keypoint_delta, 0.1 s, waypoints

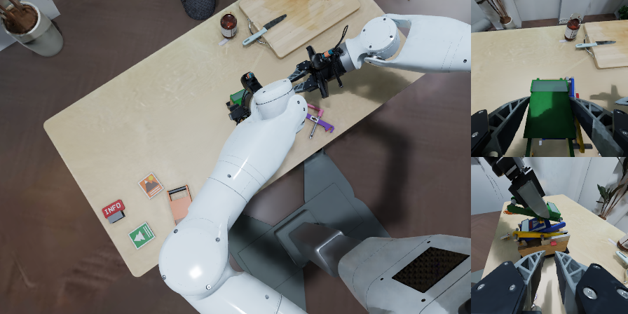R 156 770 334, -78 59 -21, -25 1 97, 14. L 30 755 283, -22 89 40, 88 0 48, 66. Camera 903, 0 99 17, 100 0 0

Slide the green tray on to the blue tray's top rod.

R500500499499500506501500497 L508500504496500499504500503
